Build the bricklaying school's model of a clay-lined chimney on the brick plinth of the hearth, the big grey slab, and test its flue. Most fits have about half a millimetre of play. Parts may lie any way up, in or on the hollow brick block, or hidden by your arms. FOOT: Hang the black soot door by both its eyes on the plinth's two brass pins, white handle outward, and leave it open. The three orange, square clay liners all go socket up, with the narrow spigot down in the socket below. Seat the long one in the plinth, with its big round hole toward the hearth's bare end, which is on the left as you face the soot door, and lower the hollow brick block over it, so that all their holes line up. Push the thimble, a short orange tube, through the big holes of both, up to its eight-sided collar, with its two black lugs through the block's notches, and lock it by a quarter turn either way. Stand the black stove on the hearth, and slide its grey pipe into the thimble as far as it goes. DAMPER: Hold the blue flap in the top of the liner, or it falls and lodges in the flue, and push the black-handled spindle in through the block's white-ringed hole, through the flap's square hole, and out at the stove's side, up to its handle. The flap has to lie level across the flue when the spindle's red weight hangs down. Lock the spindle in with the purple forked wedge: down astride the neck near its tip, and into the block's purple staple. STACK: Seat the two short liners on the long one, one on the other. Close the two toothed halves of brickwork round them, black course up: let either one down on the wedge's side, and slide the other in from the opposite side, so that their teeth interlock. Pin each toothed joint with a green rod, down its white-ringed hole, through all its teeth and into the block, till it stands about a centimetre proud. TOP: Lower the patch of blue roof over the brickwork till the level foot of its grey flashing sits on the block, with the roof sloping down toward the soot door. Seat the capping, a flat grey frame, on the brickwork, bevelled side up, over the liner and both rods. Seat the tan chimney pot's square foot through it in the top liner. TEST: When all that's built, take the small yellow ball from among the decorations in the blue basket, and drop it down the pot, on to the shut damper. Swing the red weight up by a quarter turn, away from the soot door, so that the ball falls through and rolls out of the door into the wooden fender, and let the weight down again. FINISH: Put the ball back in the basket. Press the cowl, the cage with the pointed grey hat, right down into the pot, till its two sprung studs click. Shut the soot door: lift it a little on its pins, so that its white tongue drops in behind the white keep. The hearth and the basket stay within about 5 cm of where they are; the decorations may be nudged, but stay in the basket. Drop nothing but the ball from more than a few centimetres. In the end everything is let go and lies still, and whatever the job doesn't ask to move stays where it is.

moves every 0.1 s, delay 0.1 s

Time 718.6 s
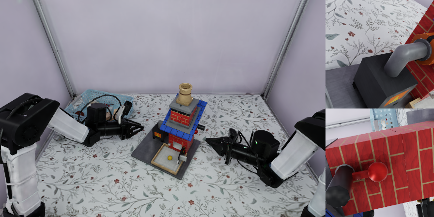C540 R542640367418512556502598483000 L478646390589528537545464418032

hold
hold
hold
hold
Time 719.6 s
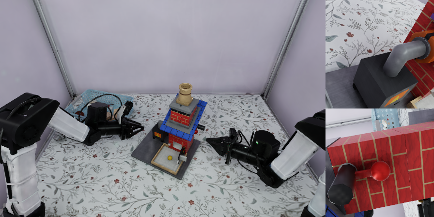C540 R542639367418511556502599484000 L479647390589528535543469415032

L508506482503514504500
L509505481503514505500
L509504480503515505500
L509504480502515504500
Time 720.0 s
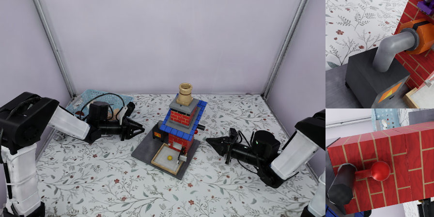C540 R542639367418511556502599484000 L480647388591531528536475410032

L509503479502515504500
L510501478502515504500
L509501477502515504500
L509500477502515504500
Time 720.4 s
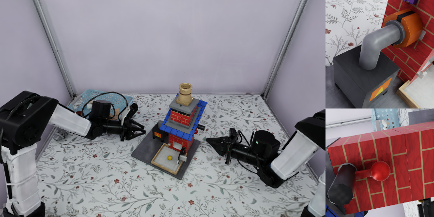C540 R542639367418511556502599484000 L481648386592534520528481406032

L508499477503515504500
L509497477503515503500
L509496477503515503500
L508495476503515503500
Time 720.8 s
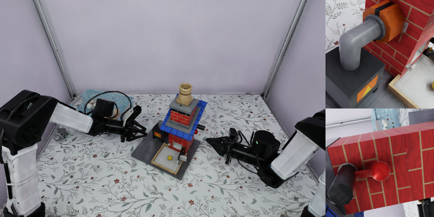C540 R542639367418511556502599484000 L483648383592537513519487403032

L508495477503516503500
L508495476502516503500
L508495476502516503500
L507498474501516503500
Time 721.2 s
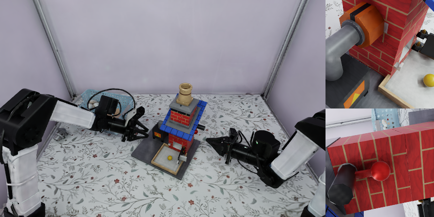C540 R542639367418511556502599484000 L485647381591541505509494401032

L507500473501516503500
L507501473501515503500
L507502474501515503500
L507504474500515504500
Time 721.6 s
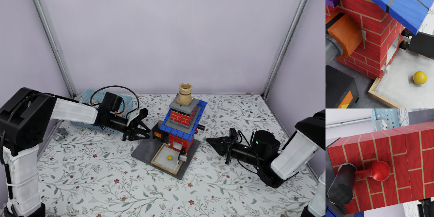C540 R542639367418511556502599484000 L487646378590544498497501400032

L506505476500515504500
L506506476500515504500
L505507476499514504500
L505508476499514504500
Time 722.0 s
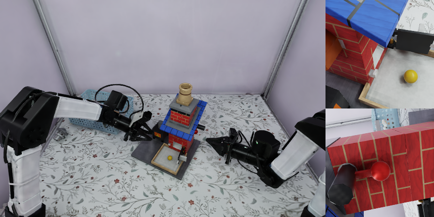C540 R542639367418511556502599484000 L489647375587548490486506401032

L504508476499513504500
L504509477500513504500
L504510478500512505500
L504511479500512505500
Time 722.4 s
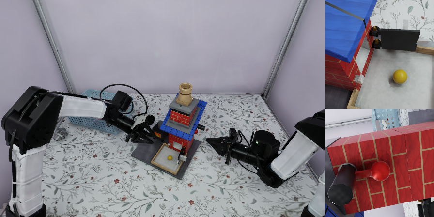C540 R542639367418511556502599484000 L491648372584551483474510404032

L503513480500511505500
L502514480500511506500
L501514481500510506500
L502513483500509505500
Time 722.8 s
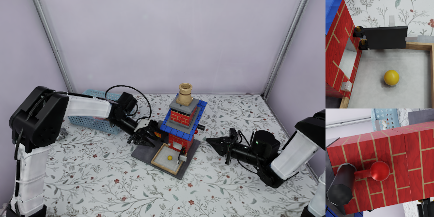C540 R542639367418511556502599484000 L493651370581554477465514407032

L501511483499508505500
L501511484498507504500
L502511485498507504500
L501509486497506504500
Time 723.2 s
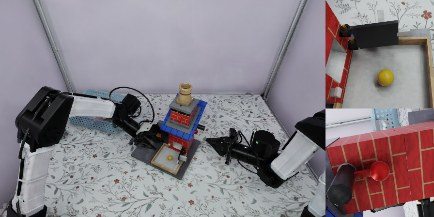C540 R542639367418511556502599484000 L494653369578557474458516411032

L501507486496504503500
L500505487495503503500
L499504487495502503500
L499504487495502503500
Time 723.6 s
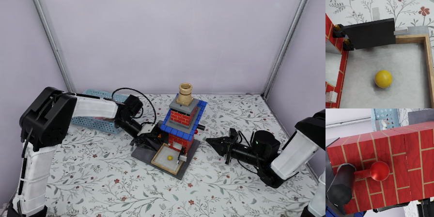C540 R542639367418511556502599484000 L495655368576559473456517412032

L498503487495502502500
L498503488495502502500
L498503488495502502500
L498503488494502502500
L499503489495501502500
L499501492496501501500
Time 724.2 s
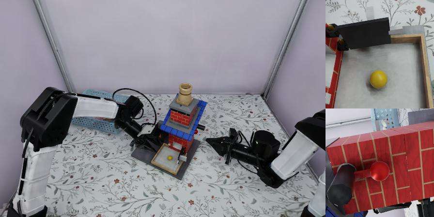C540 R542639367418511556502599484000 L495656367575559471454515412032

L500499495
L500499497
L500498499
L501498499
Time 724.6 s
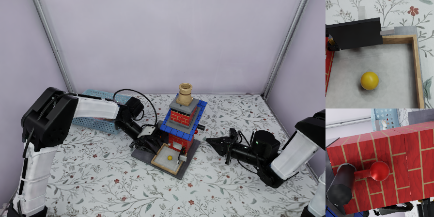C540 R542639367418511556502599484000 L494656365574560469454512412032

hold
L501498500
hold
L503500501
L506501503500499499500
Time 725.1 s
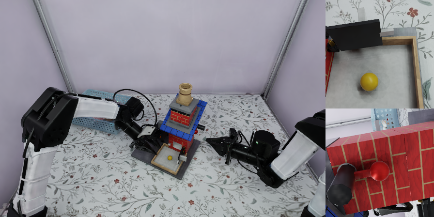C540 R542639367418511556502599484000 L494656365574559469454512412032

L510504504
L515507505
L518509505
L520509506
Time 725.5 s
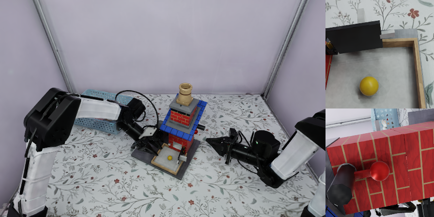C540 R542639367418511556502599484000 L496657365574559468453511412032

L519508506
L519508506502498499500
L517508506502497499500
L516508505502497499500
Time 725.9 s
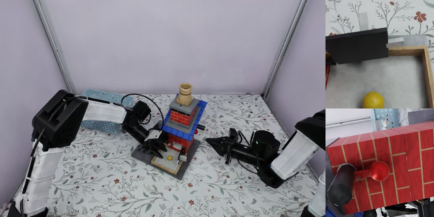C540 R542639367418511556502599484000 L501661364574558467452511413032

L515508505502497500500
L513508504502498500500
L510507504502498501500
L509507505502498501500
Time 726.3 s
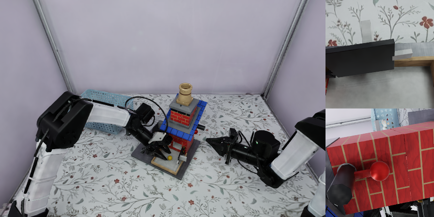C540 R542639367418511556502599484000 L505663363575557467453511413032

L508506505503498501500
L508506505503498501500
L507506505503498501500
L506506505502498501500
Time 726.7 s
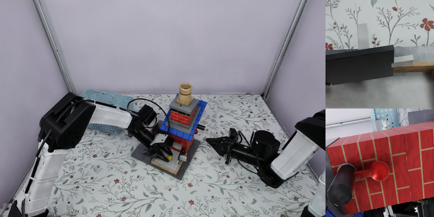C540 R542639367418511556502599484000 L507664362575557466452511413032

L504506506502497501500
L503505506502497502500
L502503506503497501500
L502504506502498502500
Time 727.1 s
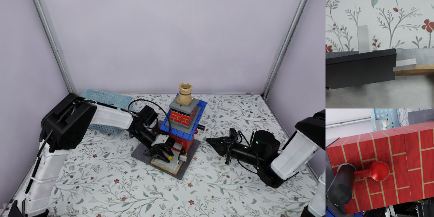C540 R542639367418511556502599484000 L507664362575557466452511413032

L501504506502498502500
L501504505502498502500
L501503505502498502500
L501502505502498501500
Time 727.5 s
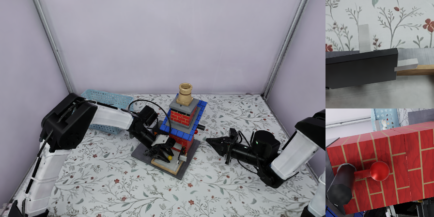C540 R542639367418511556502599484000 L508665362575557467453511413032

L501501504
L501501503
hold
hold
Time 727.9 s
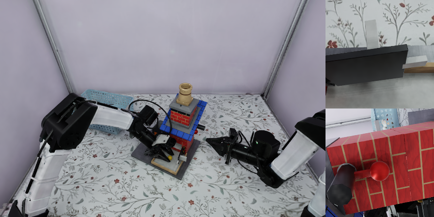C540 R542639367418511556502599484000 L508665363575559469454512412032

hold
L500500500500500500479
L500500499500500500479
L500500499500500500487
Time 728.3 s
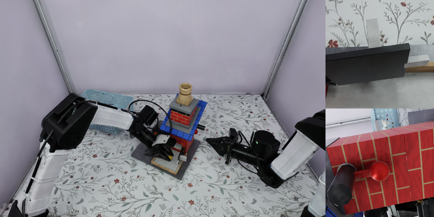C540 R542639367418511556502599484000 L508665363575559469454512412021

L499500499500500500493
L499500499500500500493
L499500499500501500493
L496499498
L494498498500501501504
L488495497499501501490
L483492495
L477486493499502501504
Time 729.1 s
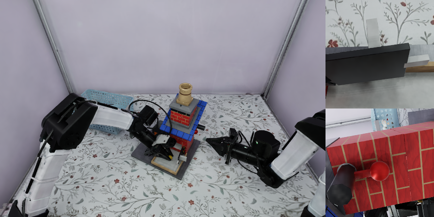C540 R542639367418511556502599484000 L508665363575559469454512412018

L470481491
L466475492
L466469493499501500490
L468465498499498500490
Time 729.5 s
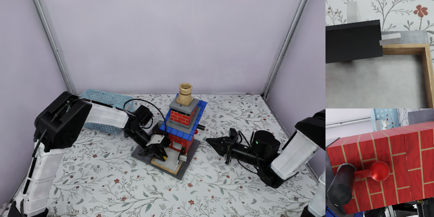C540 R542639367418511556502599484000 L501664362573560468454509412018

L468465500499496500504
L468468505497492502500
L468471509497489503500
L467475513496486505490
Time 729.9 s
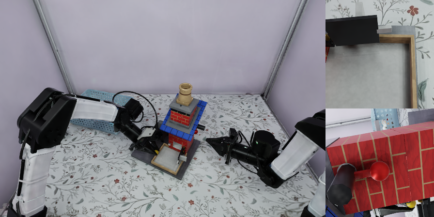C540 R542639367418511556502599484000 L493656364574561472459509409018

L465478515495484506490
L463479518494482507504
L461479520494480508500
L459480522493479509500
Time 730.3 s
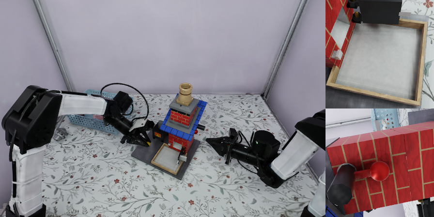C540 R542639367418511556502599484000 L484651371575564482473505404018

L458479523493478509490
L467482517495482507490
L468480520496482507504
L467477523498482506500
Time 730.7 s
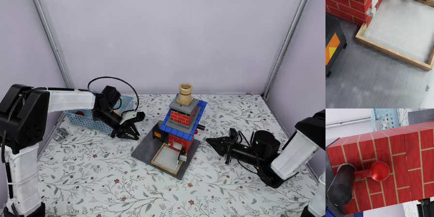C540 R542639367418511556502599484000 L474649377572569492492496400018

L469477523499484505500
L465476526499482506490
L464476526499481506490
L468478523499483505504
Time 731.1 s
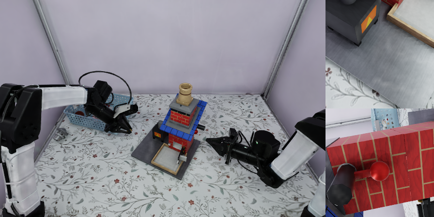C540 R542639367418511556502599484000 L465646385569573501509493401018

L465479524499482506500
L464479525498481506500
L469480522499484505490
L466483523498483506490
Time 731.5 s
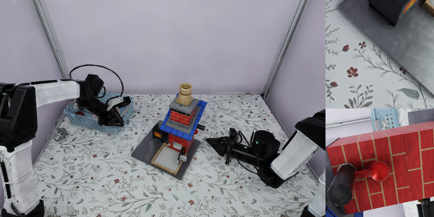C540 R542639367418511556502599484000 L456643393564576511526493404018

L463488523497481506504
L468491520497484506500
L465496522496482506500
L463500523494481507490
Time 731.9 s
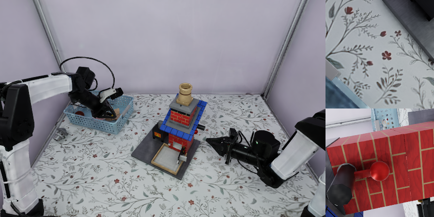C540 R542639367418511556502599484000 L448639400558579521541494409018

L467502520494483506490
L463502522494481507504
L461502523494480507500
L466501520495483506500
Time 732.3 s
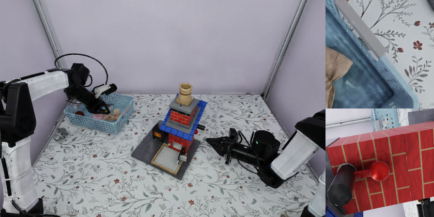C540 R542639367418511556502599484000 L439639407549583526556493417018

L463502522495481507490
L460504521494480507490
L465503518495482507504
L462505520495481507500
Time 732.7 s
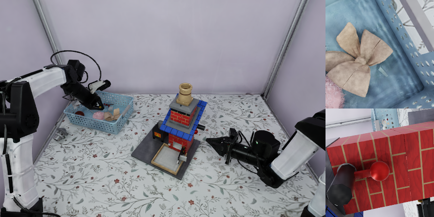C540 R542639367418511556502599484000 L430640415540586531569494428018

L459507520494479508500
L465506518495482507490
L462507520496481507490
L461508520496480507504
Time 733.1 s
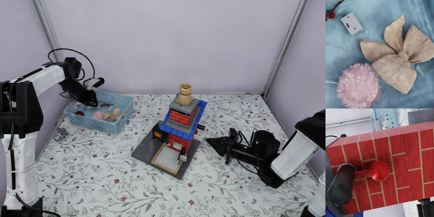C540 R542639367418511556502599484000 L421642422529589534581496441018

L466505520497483506500
L467508523499484505500
L470511524500486505490
L476517524501489504490
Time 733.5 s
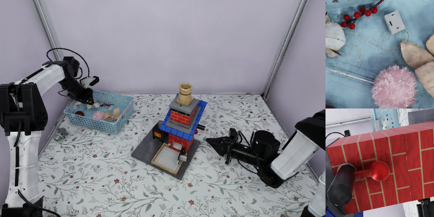C540 R542639367418511556502599484000 L414645430520591537588499453018

L481521522502492503504
L487525513501495502500
L491524511502496502500
L493523509502497502490
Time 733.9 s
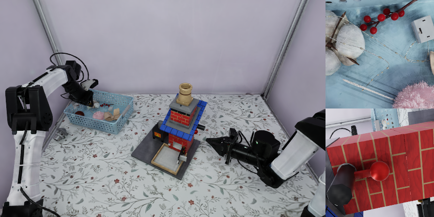C540 R542639367418511556502599484000 L411652435516591537591500459018

L495526506501498502490
L496526505500498502504
L497525504
L496517504
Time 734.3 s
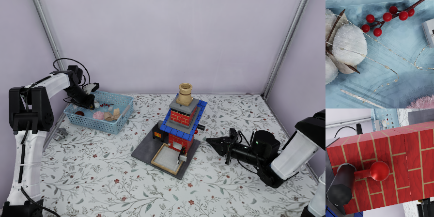C540 R542639367418511556502599484000 L411659436516591537592501460018

L496514503501499501490
L496512503
L497513503500499501504
L497514502
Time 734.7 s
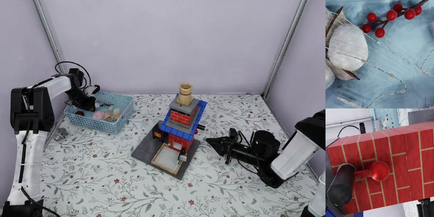C540 R542639367418511556502599484000 L410662437515591538592501460018

L497515501
L497512500499499501490
L497510500
L497510499499499501504
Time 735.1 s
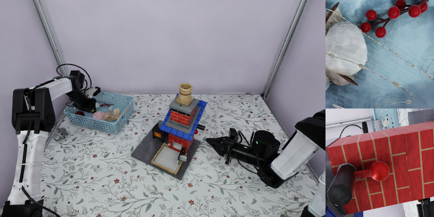C540 R542639367418511556502599484000 L410665437515592537592501461018

L497509499
L497507499
L497506499499499501490
L497506499
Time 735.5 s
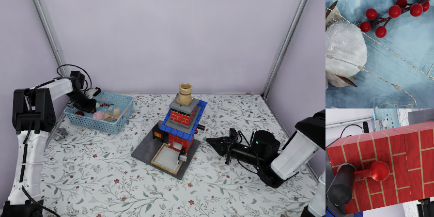C540 R542639367418511556502599484000 L410666437515592537592500461018

L497506499499500501504
L497504499
L498502499
L499500500501500501490
